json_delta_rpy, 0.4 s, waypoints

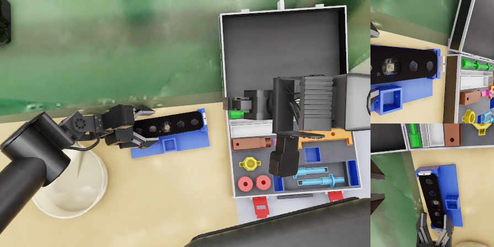R 319 -83 192, 31 45 -84, 6 87 49, 18. L 333 106 38, -5 -77 -64, -100 6 0, 64. Camera 190 50 904, 15 -3 -99, -22 -98 0

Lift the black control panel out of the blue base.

{"right": {"position": {"x": 0.1, "y": -0.1, "z": -0.1}, "rotation": {"roll": 0.0, "pitch": 0.0, "yaw": 0.1}}, "left": {"position": {"x": -0.9, "y": -5.3, "z": -5.8}, "rotation": {"roll": 0.0, "pitch": 0.1, "yaw": 0.0}, "grip": 0.22}}
